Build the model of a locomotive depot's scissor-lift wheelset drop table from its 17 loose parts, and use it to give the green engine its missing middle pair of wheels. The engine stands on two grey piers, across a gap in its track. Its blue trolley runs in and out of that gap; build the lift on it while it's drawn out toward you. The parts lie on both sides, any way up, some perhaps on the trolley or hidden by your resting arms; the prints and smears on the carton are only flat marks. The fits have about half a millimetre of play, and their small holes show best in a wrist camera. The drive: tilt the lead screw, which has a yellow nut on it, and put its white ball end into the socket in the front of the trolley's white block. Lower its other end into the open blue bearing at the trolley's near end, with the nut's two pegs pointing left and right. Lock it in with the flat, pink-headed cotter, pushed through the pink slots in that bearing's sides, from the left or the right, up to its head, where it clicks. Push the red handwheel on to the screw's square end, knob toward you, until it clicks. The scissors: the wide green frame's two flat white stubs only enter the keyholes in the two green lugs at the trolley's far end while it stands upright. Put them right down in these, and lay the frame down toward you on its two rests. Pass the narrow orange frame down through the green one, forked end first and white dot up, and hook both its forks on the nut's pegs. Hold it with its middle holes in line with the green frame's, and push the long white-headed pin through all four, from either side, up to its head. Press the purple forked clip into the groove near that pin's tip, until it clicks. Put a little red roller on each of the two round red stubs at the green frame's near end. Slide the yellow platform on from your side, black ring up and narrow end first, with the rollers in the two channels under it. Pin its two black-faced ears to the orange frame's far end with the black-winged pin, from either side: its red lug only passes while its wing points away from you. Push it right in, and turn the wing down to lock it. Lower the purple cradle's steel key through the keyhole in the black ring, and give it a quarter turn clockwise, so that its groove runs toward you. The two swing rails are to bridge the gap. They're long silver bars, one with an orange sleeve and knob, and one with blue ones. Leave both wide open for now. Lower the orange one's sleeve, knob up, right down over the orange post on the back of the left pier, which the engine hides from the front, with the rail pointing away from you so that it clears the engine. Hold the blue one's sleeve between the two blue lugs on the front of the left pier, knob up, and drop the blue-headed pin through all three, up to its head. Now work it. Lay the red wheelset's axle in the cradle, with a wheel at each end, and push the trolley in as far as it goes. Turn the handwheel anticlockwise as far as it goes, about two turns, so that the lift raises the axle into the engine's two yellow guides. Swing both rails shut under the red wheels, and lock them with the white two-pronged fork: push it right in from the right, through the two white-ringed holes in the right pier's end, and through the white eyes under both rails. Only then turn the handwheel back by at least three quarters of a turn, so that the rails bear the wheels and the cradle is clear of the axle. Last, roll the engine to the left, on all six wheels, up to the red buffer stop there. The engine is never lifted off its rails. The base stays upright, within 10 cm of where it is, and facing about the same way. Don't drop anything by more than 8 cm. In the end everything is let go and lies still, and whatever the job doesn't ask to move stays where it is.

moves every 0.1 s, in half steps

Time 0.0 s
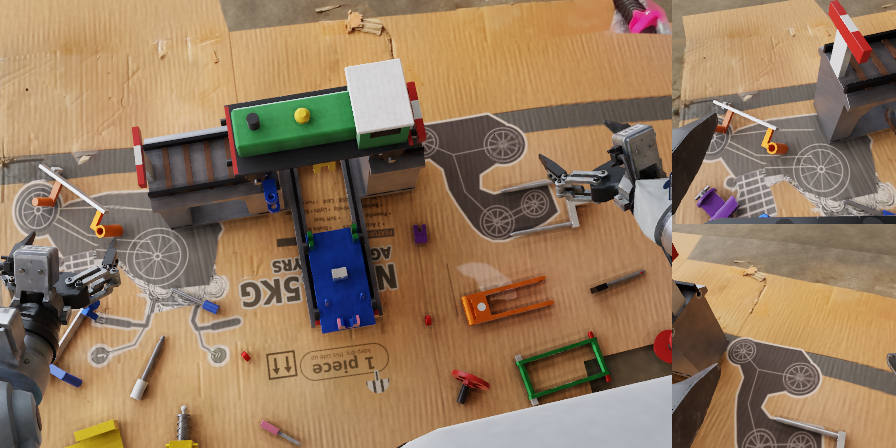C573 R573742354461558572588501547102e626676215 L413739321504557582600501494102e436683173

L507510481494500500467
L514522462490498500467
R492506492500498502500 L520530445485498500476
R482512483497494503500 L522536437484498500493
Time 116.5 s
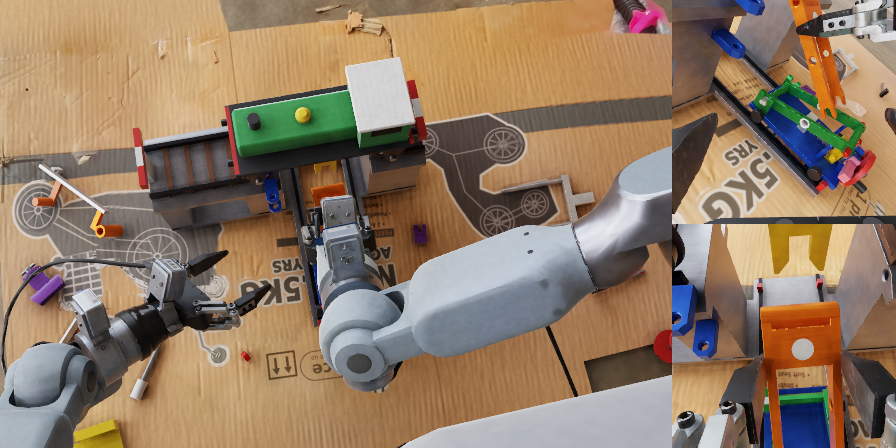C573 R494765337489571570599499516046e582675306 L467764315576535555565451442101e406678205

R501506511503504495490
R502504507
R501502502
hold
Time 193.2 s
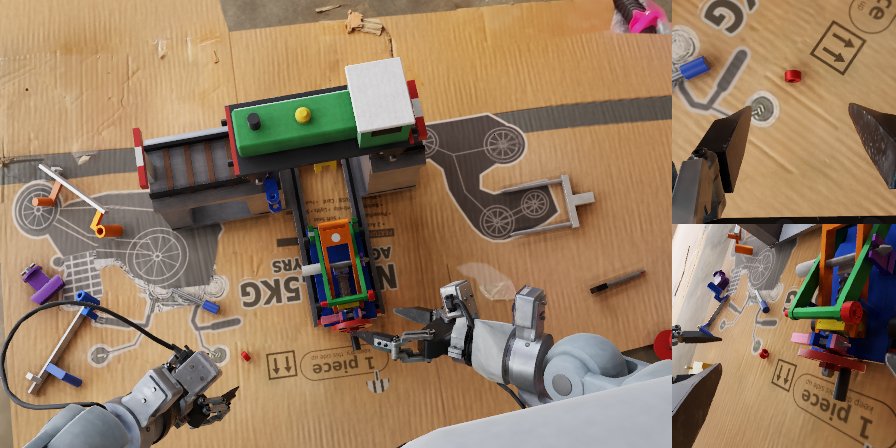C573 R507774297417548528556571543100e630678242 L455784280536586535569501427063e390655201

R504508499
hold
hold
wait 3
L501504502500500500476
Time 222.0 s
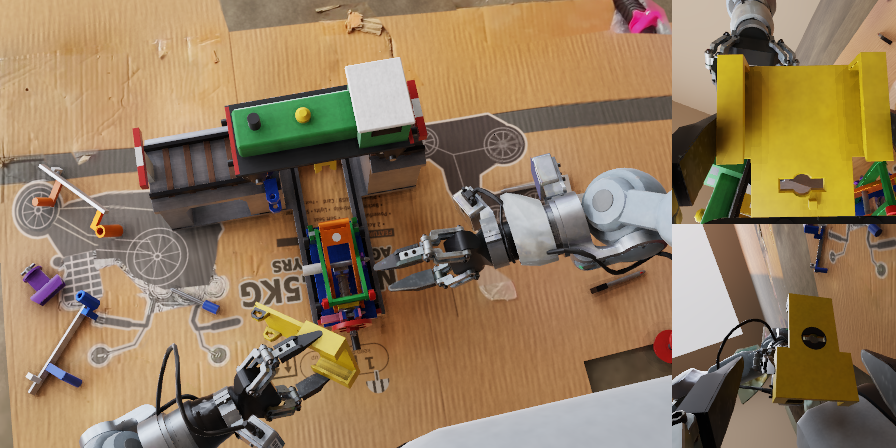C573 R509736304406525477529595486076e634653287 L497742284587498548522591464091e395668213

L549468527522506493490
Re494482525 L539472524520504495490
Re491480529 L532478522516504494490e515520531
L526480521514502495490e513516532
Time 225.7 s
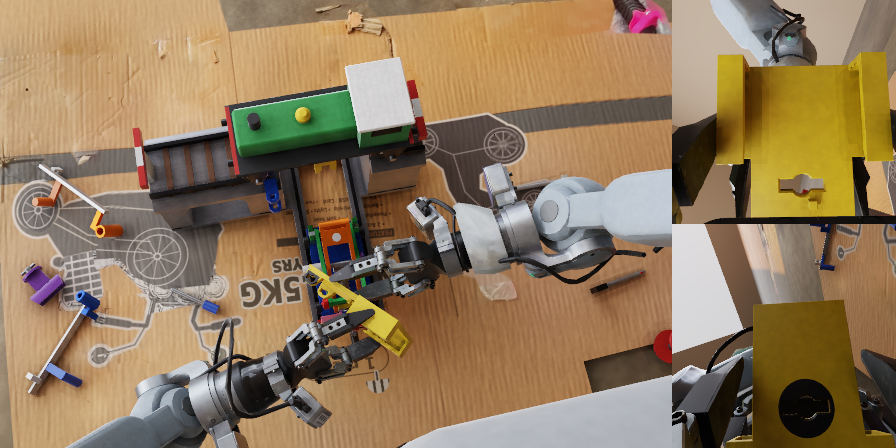C573 R495739301406524475528595486071e620650305 L512733291590480540528595484091e403677223

R500502500498500500460
R500502500498500500460
R500500498500500500460
R502500499500500500460
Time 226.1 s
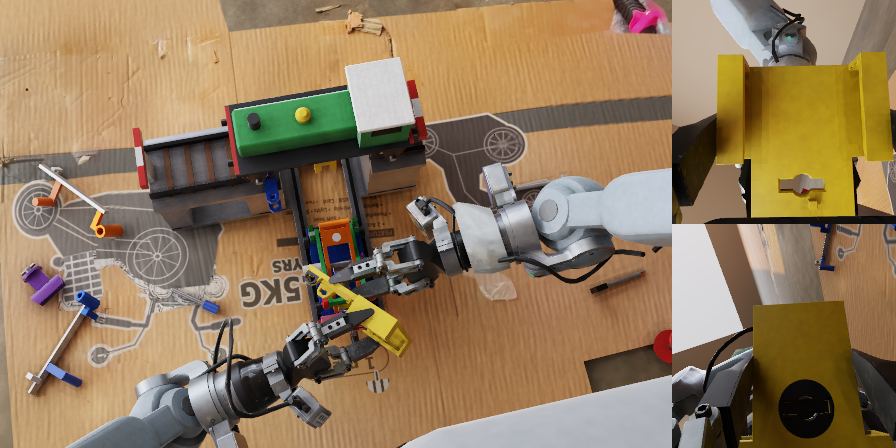C573 R495740301406524475528595486062e620650305 L511733291590481540528595484091e403677223

R500500498500500500460
hold
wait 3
L500500500500500500514
L500500500500500500512
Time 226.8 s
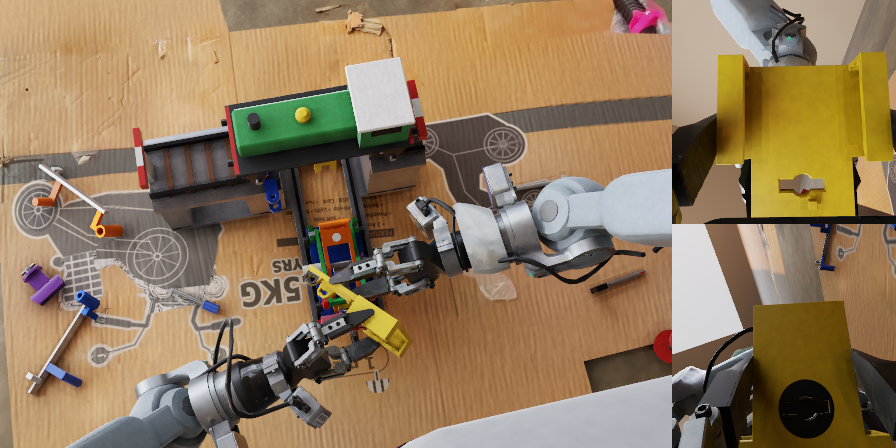C573 R495740301406524475528595486062e620650305 L512733291590480540528595484094e403677223

L500500500500500500510
hold
hold
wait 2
L490504498
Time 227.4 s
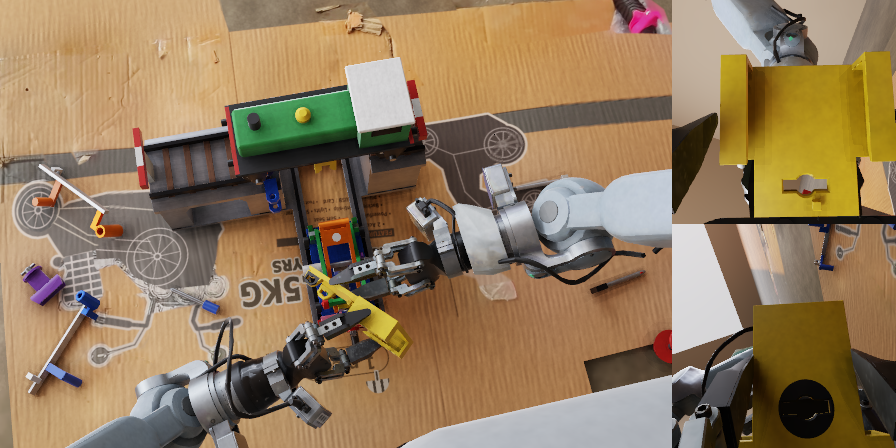C573 R495740301406524475528595486062e620651305 L511733291590480540528595484101e403677223

L481506493
L472508489
L471510484
L475510485
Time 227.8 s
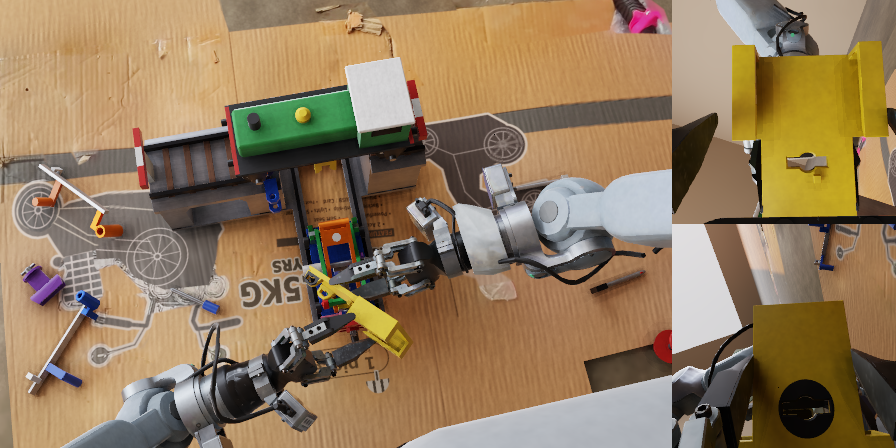C573 R495740301406524475528595486062e620651305 L507734289589480540528595485101e402676222

L486508488
L490506491
L488506489
L484508488
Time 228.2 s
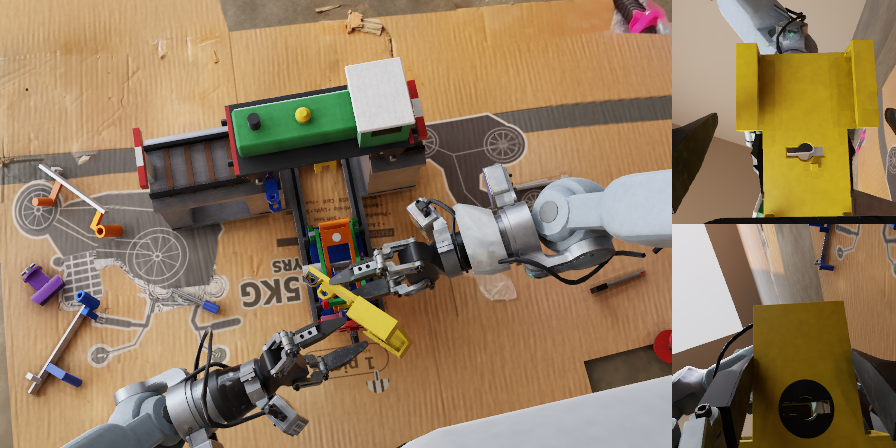C573 R495740301406524475528595486062e620651305 L504734288589480540528595485101e401675222

L484508488
L486506490
L488506491
L492506492
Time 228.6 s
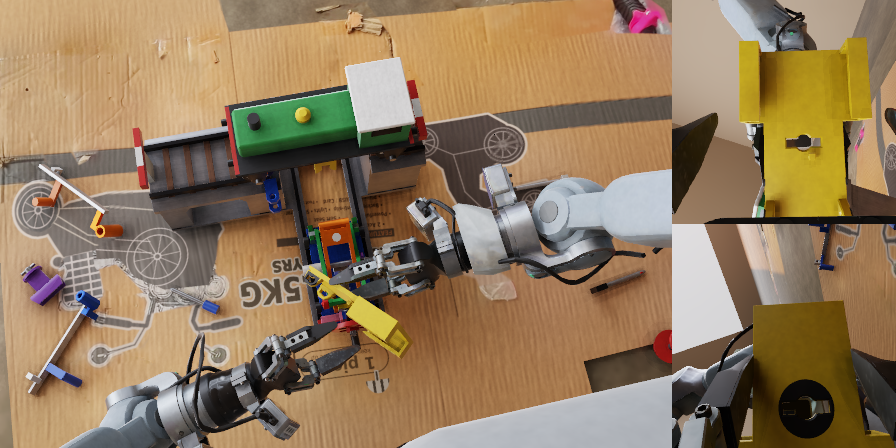C573 R495740301406524475528595486062e620651305 L502735287589480540528595485101e400674221

L498504493
L500504494
L499502496
L499502496
L499502496
L501502496
hold
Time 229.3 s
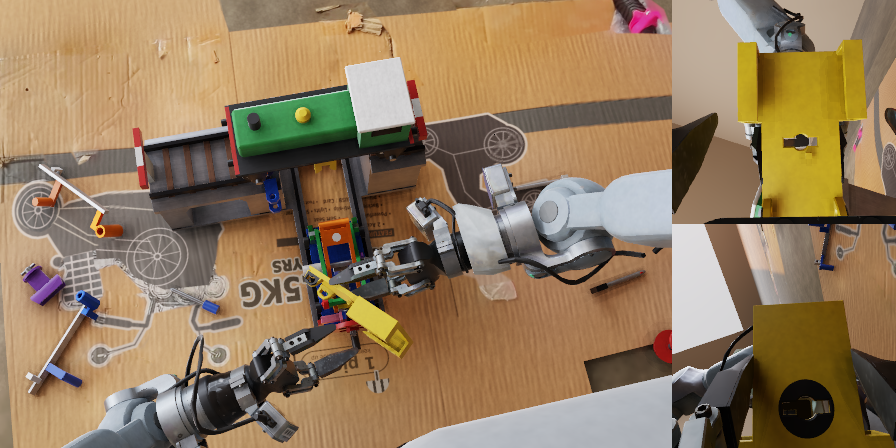C573 R495740301406524475528595486062e621650304 L501735286590480540528595484101e400674221

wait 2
R501512504509504488490
R502522509520508478490
R500518506523510475490 L484500492498498501500
R498516501523508475490 L467500485
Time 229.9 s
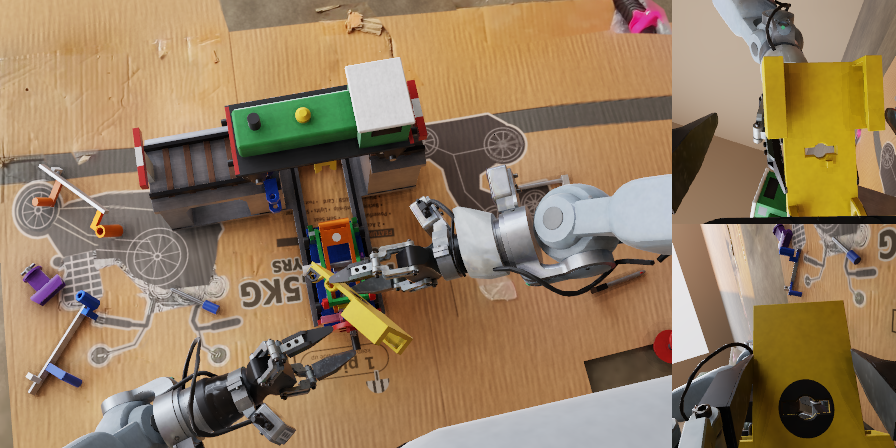C573 R496745303410542485543590497062e624647304 L499735285589481541528595484101e398672220

R496516501522508477490 L464480489487498511500
R498516501522508477490 L474460496475496516500
R500520500523508475490 L479462501473496516500
R498518501523508475490 L488486505476498515500
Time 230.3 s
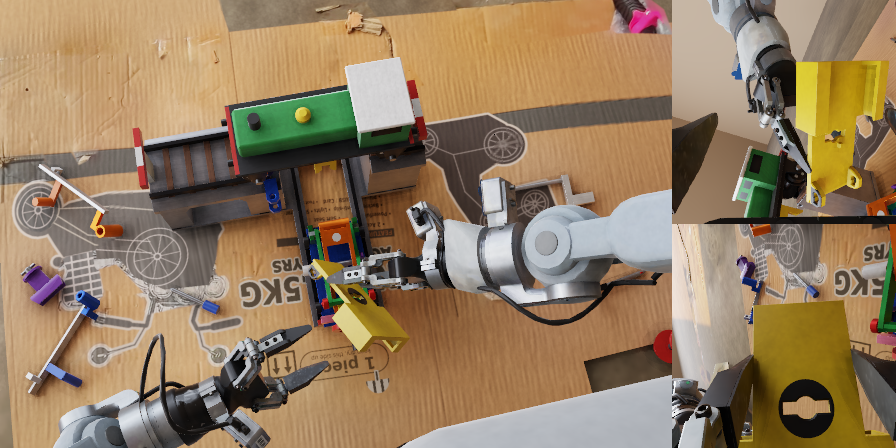C573 R497750306420560501560580509062e625645304 L493733284589500545516593467101e390659215

R496516499522508479490 L481522512478496515500
R493514496519506480490 L473546516480496515500
R496514493512504484490 L478544513484498513500e494490515
R496512493512504484490 L476548513485498511500e495494519
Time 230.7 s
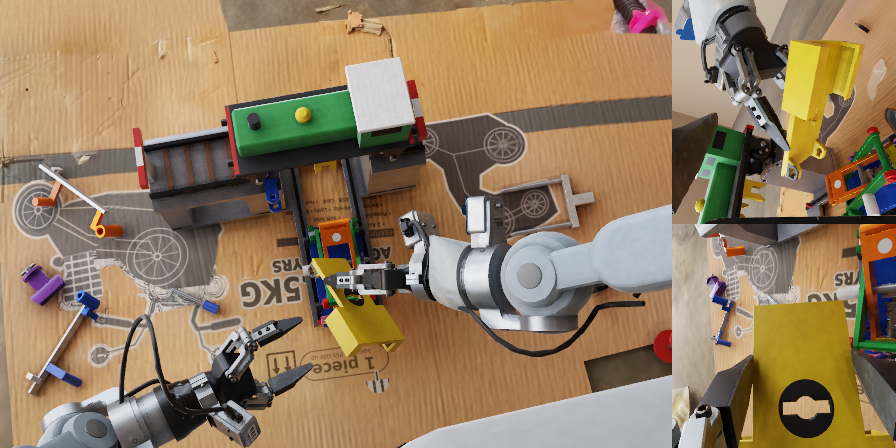C573 R497753307429569514571569516062e622646306 L489741286588515546509588454101e387655215

R500518500517506482490 L474562512482498514500
R495514495514504485490 L475560510482496514500
R496516493514504485490 L481558510483496512500
R498518500517506482490 L485566509482498514500
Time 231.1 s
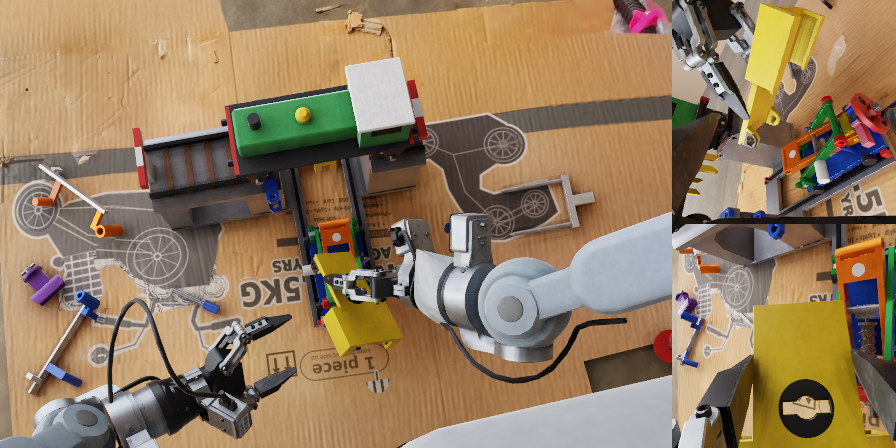C573 R497757309440575526580557520062e615649309 L484754287584530544501581442101e388655217

R498516493513504483490 L488558507485498511500
R497518495515506481490 L490550508487496509500
R500524502522508477490 L492554506485498511500
R497526497523508475490e431558503 L497546505487498509500e505508522
